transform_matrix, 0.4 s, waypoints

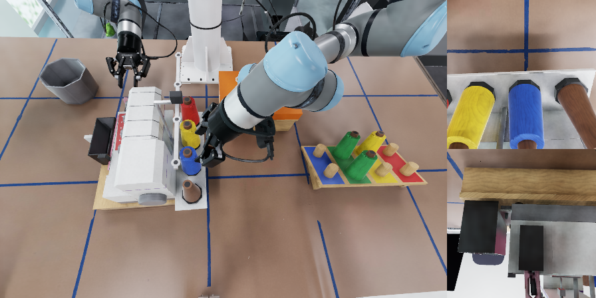R 327 -264 215, 97 1 -26, -2 100 -5, 45. L 593 -25 269, -1 -50 -86, 100 -2 0, 76. Camera 801 6 705, -41 7 -91, 6 100 5
right matrix: -0.256 -0.018 0.966 0.327 -0.049 0.999 0.005 -0.264 -0.965 -0.046 -0.257 0.215; gripper: 0.045
left matrix: 0.016 1.000 -0.006 0.593 0.864 -0.017 -0.503 -0.025 -0.503 0.003 -0.864 0.269; gripper: 0.076

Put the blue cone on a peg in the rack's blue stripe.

right matrix: -0.257 -0.018 0.966 0.327 -0.049 0.999 0.006 -0.263 -0.965 -0.046 -0.258 0.215
left matrix: 0.017 1.000 -0.005 0.592 0.864 -0.017 -0.503 -0.057 -0.503 0.004 -0.864 0.214
